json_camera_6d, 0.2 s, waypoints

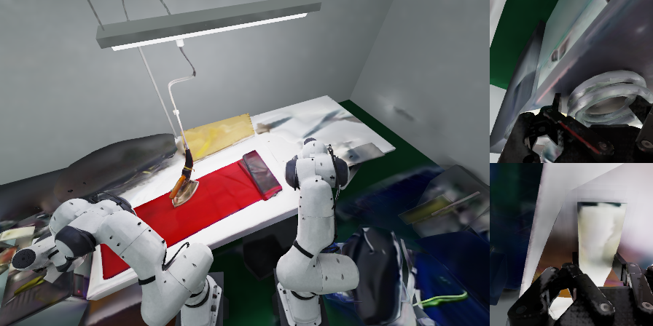R 467 8 1341, 34 34 88, -67 -57 48, 48. L -965 482 1006, -43 37 82, -45 70 -55, 88. Camera 1089, -3 -62 -78
{"right": {"position": [0.467, 0.008, 1.341], "rotation": [-0.663, 0.748, -0.034, -0.668, -0.570, 0.478], "gripper": 0.048}, "left": {"position": [-0.965, 0.482, 1.006], "rotation": [0.784, 0.607, 0.129, -0.452, 0.701, -0.552], "gripper": 0.088}}

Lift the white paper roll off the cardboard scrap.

{"right": {"position": [0.467, 0.008, 1.341], "rotation": [-0.664, 0.747, -0.036, -0.668, -0.570, 0.479], "gripper": 0.008}, "left": {"position": [-0.965, 0.481, 1.005], "rotation": [0.785, 0.607, 0.127, -0.452, 0.700, -0.553], "gripper": 0.088}}
